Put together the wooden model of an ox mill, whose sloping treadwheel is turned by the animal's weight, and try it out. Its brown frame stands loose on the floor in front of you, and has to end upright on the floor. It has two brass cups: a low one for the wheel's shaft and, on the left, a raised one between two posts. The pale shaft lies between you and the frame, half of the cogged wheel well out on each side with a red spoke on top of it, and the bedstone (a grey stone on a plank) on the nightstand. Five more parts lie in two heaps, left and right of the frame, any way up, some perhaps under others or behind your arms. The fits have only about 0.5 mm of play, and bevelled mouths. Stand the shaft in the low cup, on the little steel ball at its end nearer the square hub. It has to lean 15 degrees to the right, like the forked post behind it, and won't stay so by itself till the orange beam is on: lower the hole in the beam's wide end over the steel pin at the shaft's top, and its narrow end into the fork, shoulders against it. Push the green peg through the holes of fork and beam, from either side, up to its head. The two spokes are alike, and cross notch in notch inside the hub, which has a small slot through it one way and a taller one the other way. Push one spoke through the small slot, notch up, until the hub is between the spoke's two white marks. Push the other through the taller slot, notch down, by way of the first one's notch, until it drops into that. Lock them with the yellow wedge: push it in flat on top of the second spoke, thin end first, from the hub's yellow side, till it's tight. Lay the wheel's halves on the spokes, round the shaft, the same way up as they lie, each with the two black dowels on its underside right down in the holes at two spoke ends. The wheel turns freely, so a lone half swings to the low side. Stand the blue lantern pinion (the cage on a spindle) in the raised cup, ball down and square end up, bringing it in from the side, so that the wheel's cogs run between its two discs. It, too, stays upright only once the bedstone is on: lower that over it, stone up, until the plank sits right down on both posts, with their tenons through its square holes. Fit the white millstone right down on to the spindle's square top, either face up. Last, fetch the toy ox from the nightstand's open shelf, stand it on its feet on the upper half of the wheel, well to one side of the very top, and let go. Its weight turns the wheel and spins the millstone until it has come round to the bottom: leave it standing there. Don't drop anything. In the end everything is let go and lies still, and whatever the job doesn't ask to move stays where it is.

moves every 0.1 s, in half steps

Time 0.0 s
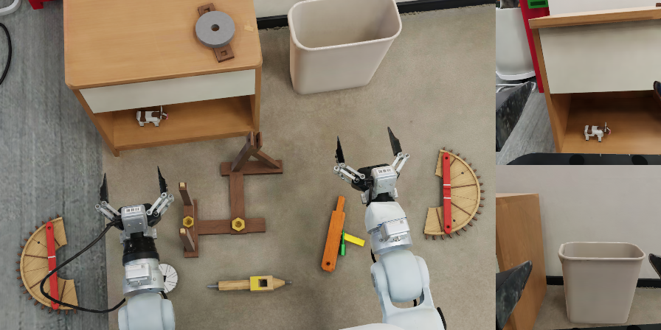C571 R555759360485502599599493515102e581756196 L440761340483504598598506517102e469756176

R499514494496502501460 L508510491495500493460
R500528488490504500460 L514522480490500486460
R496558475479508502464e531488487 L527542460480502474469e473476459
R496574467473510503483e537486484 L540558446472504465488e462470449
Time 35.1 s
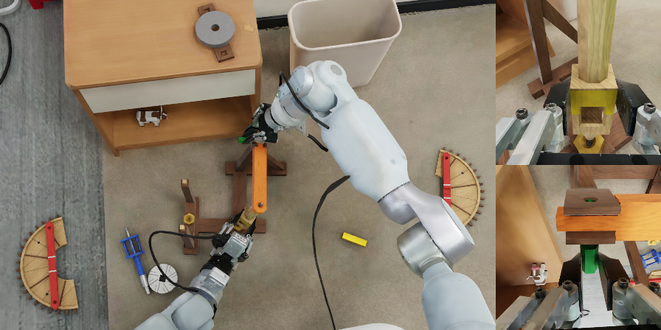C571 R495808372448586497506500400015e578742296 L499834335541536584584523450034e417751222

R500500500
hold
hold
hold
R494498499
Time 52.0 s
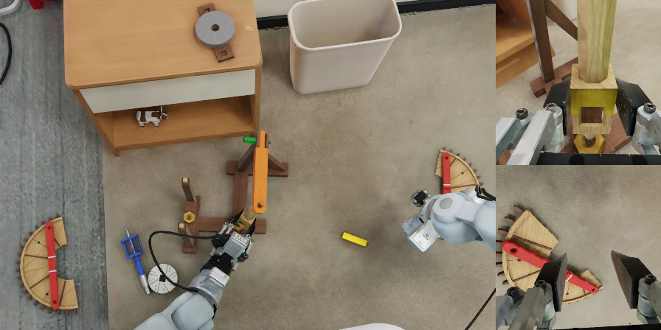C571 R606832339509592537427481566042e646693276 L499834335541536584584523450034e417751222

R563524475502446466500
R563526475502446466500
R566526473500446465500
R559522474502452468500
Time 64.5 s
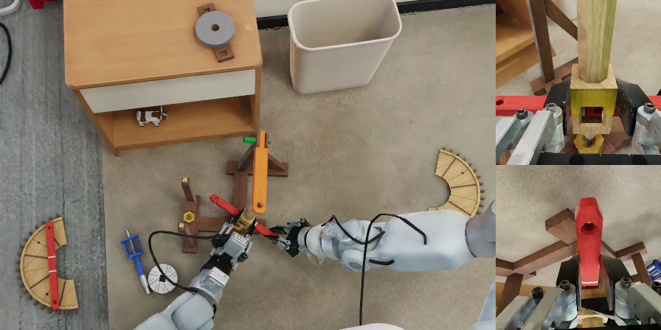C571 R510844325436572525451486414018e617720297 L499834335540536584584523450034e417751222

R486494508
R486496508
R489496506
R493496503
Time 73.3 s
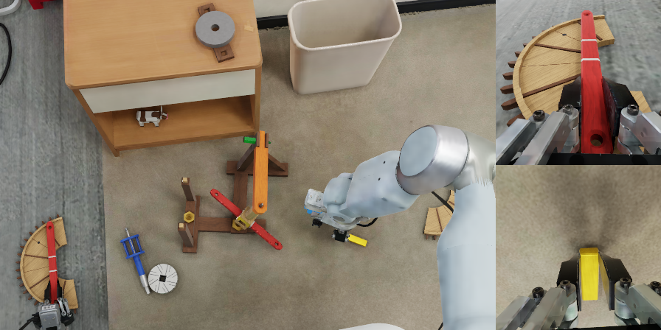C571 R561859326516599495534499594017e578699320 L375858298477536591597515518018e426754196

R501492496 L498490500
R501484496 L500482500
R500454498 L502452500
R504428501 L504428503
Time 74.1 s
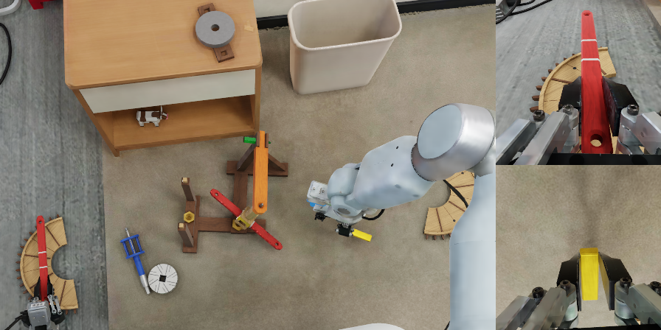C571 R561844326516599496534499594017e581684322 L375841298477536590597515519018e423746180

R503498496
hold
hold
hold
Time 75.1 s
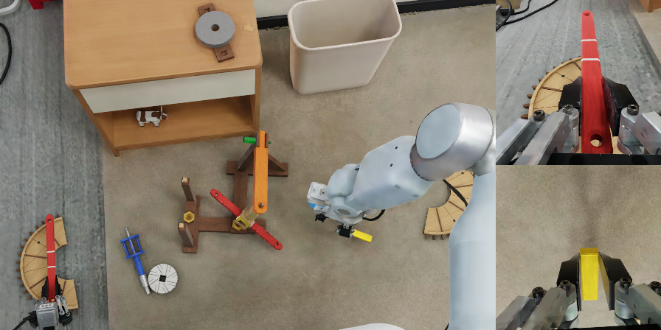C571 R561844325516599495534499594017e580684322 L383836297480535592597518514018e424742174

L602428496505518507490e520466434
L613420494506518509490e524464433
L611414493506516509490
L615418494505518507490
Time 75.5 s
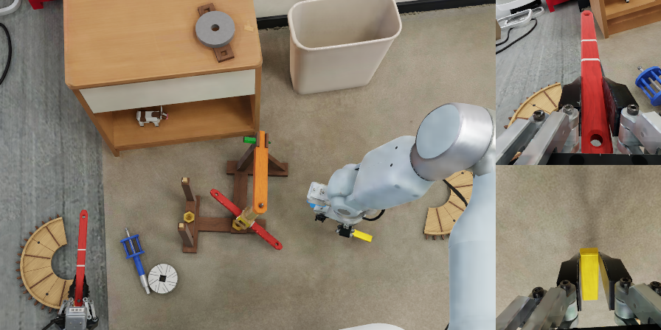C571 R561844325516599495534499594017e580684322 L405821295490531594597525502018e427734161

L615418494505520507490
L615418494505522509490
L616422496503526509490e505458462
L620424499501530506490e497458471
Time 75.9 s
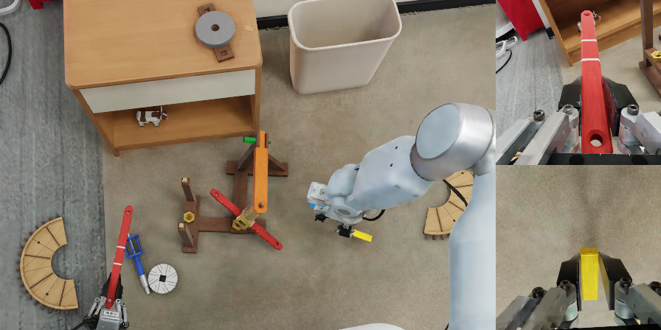C571 R561844325516599495534499594017e580684322 L429806294505530595594531485018e426725154

L620436499495534503490
L626448500489540502490
L628470500484542499490
L630488499478544498490
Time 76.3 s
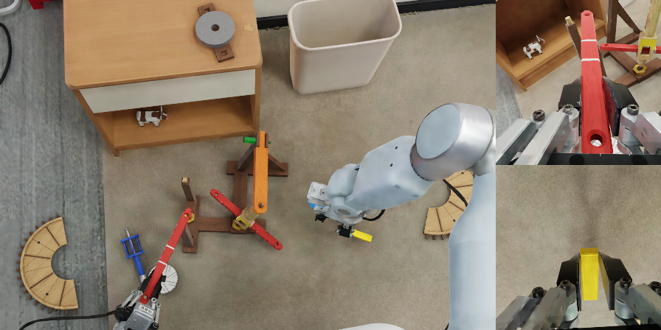C571 R561844325516599495534499594017e580684322 L450799293527538589587530461018e419717154

L608524501480536497490
L586550507484528497490
L552594507490514498490
L526614513496506499490
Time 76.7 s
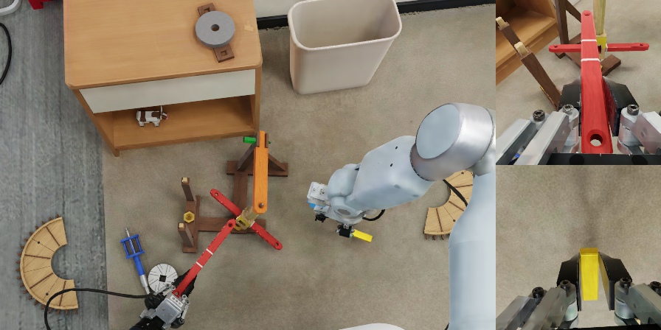C571 R561844325516599495534499594017e580684322 L469811294545547576577523440018e415726164

L513620508
L506604511
L503572507
L502548502
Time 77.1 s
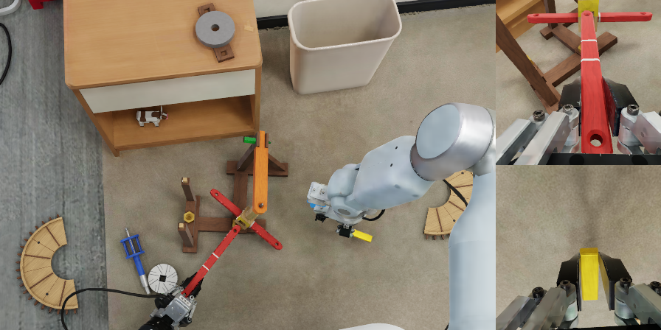C571 R561844325516599495534499594017e580684322 L470829296545548575577523440018e421737169

L502522502
L502508500
hold
hold
L508502503502500500490
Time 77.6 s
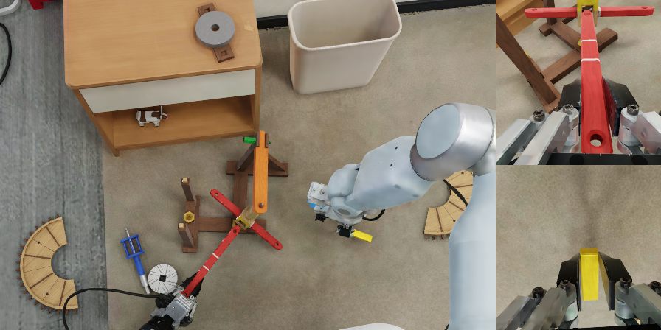C571 R561844325516599495534499594017e580684322 L470831296545548575577523440018e422738170

L511504508
L511504508504500501490
L506504509
L507504507
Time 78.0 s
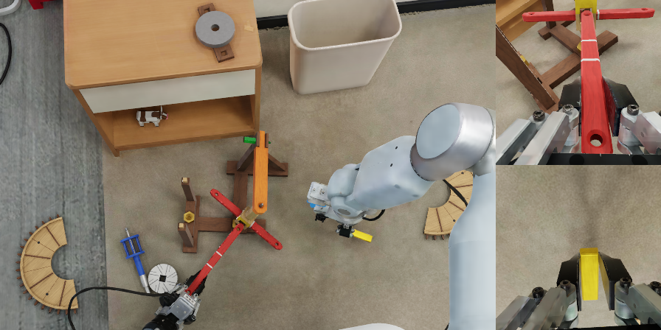C571 R561844325516599495534499594017e580684322 L472831297545546576576524440018e423740171

L506502509
L506502509
L506502509
L508502510
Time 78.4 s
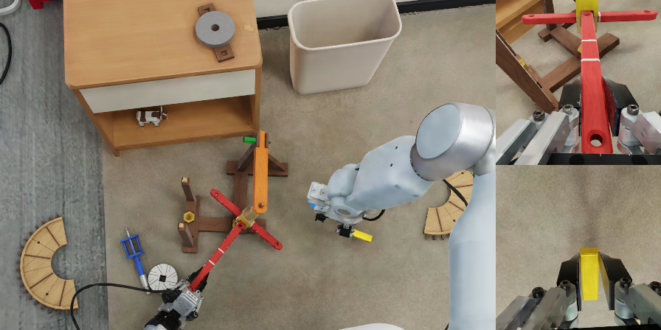C571 R561844325516599495534499594017e580684322 L473831299545546576576524440018e424741172

L508504510
L508502510
L508502510
L508500510498500502490
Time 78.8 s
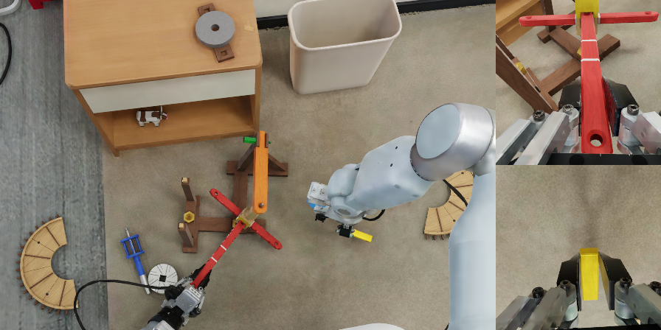C571 R561844325516599495534499594017e580684322 L475832301545547576576524440018e425743173

L508500510
L510498512498500502490
L500500500
L500500500
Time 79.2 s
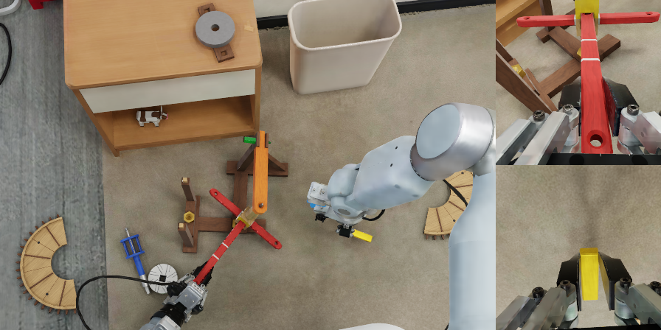C571 R561844325516599495534499594017e580684322 L476832303544548576576524440018e425743174

hold
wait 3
L500498500
L498496498498500500490
L498494498496500501490
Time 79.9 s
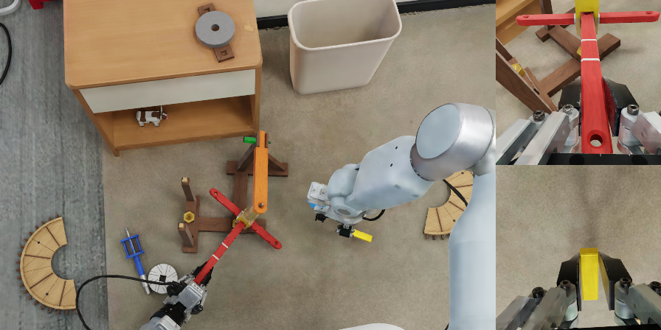C571 R561844325516599495534499594017e580684322 L476832303544549575576524440018e425743174

L498492498
L500496502
L501500504
L505500509
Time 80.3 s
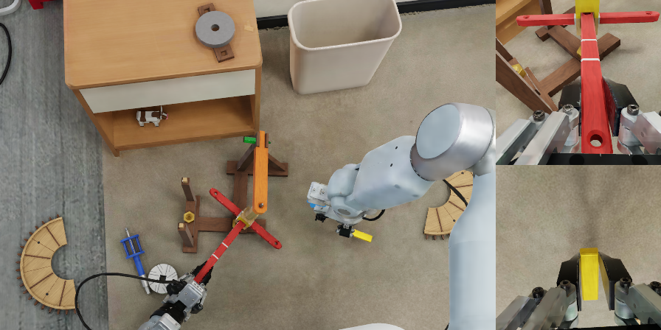C571 R561844325516599495534499594017e580684322 L476831303544550575576524439018e425743174

L508502512
L510502512
L508502512
L508502512
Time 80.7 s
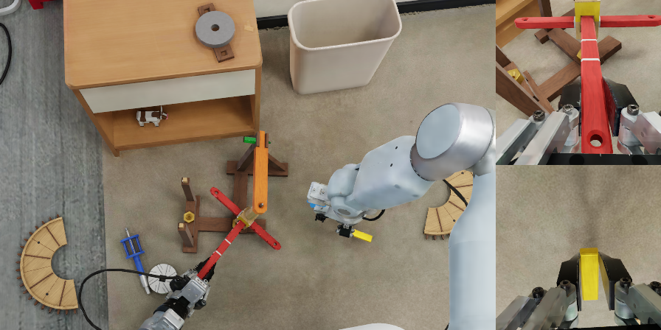C571 R561844325516599495534499594017e580684322 L477832305544550575576524440018e426744175

L508502512
L510502512
L510502512
L508502512
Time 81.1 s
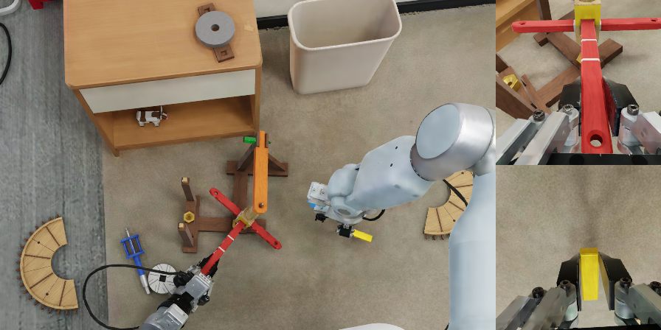C571 R561844325516599495534499594017e580684322 L479832308544550575576524440018e427746177

L506502509
L506502509
L508502512
L508502512
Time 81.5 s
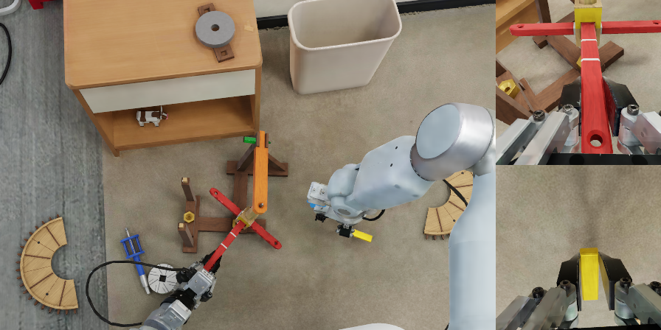C571 R561844325516599495534499594017e580684322 L481833310544550575576524440018e428748179

L508502512
L508502512
L510504512
L510504512
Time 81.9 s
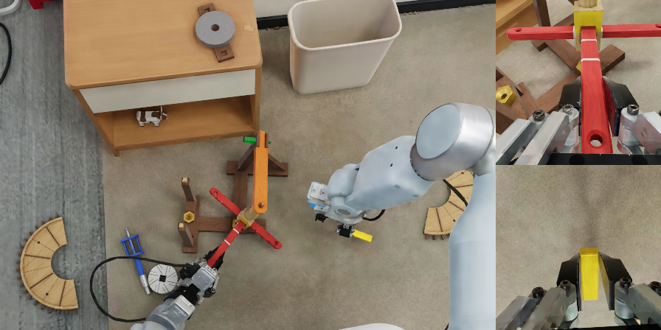C571 R561844325516599495534499594017e580684322 L483833312544550575576524440018e429749180

L506502509
L505502509
L506502509
L508502512
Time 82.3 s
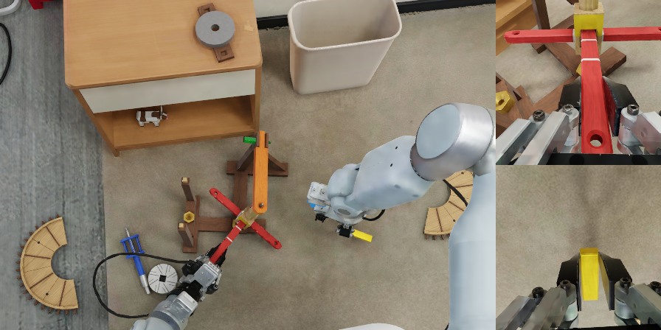C571 R561844325516599495534499594017e580684322 L484834314544550575576524439018e431751182

L510502512
L508502512
L508502512
L508504512
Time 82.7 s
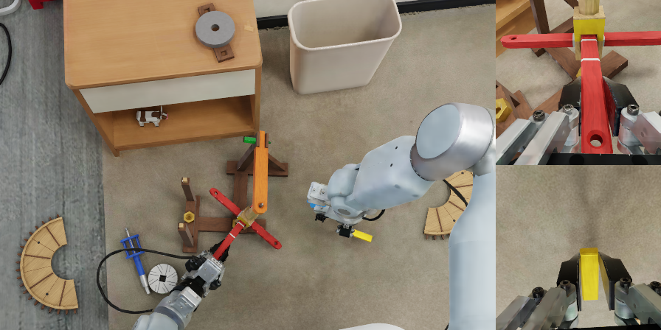C571 R561844325516599495534499594017e580684322 L486834316544550575576524440018e432752184

L506502509
L506502509
L508502512
L510502512
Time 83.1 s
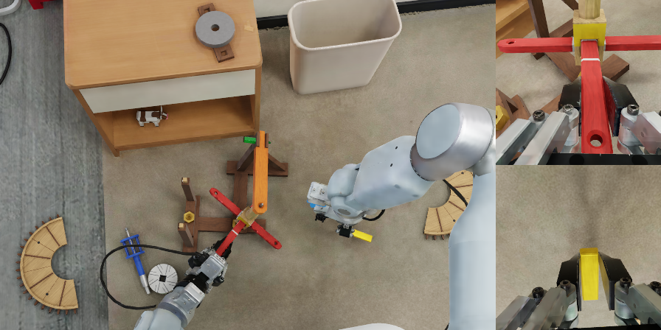C571 R561844325516599495534499594017e580684322 L487835319544550575576524440018e433754186

L508504512
L508504512
L508502512
L508502512
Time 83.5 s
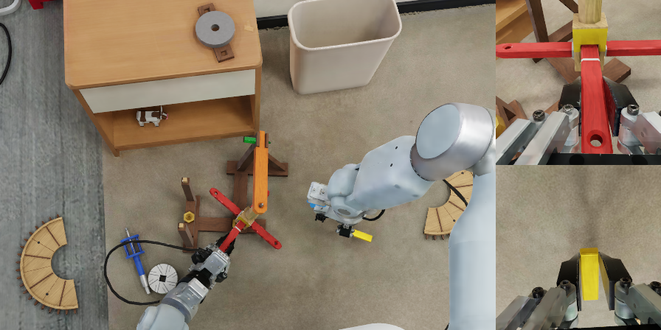C571 R561844325516599495534499594017e580684322 L489835321544550575576524440018e434755187

L506502509
L506504509
L506504509500500498490
L508504510503500496490
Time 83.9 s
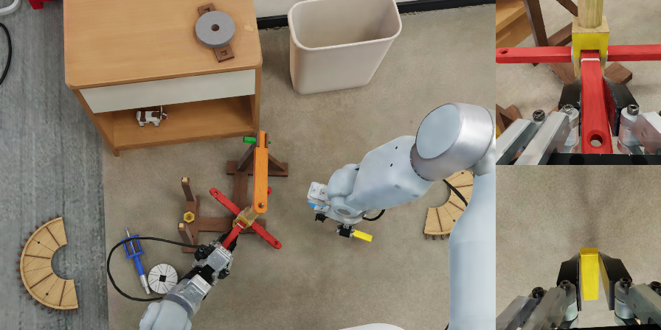C571 R561844325516599495534499594017e580684322 L490836323544549575576523440018e435756189

L506506511
L503504507
hold
hold
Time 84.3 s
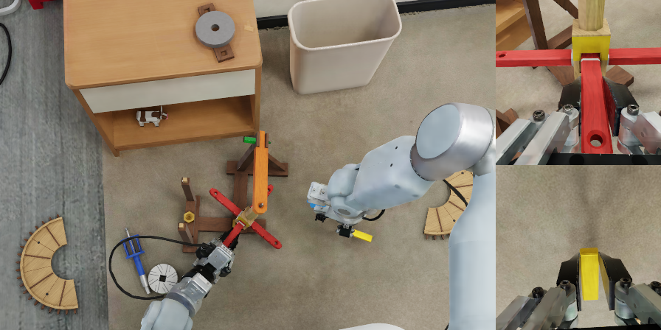C571 R561844325516599495534499594017e580684322 L491836324545548575576523440018e436757190

hold
L500502500
L500506502
L500506502
L500506502
L502504502
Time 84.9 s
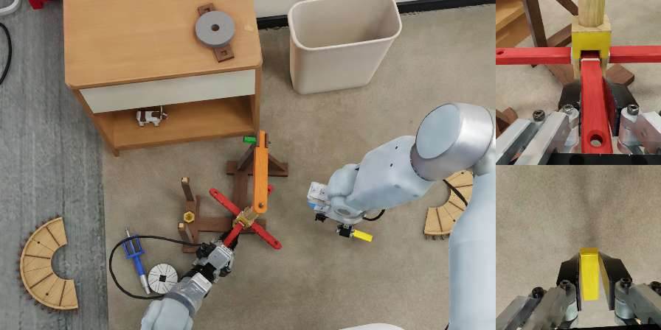C571 R561844325516599495534499594017e580684322 L491837324545549575576523440018e436757191

L503502505
L502502502
L500504500
hold
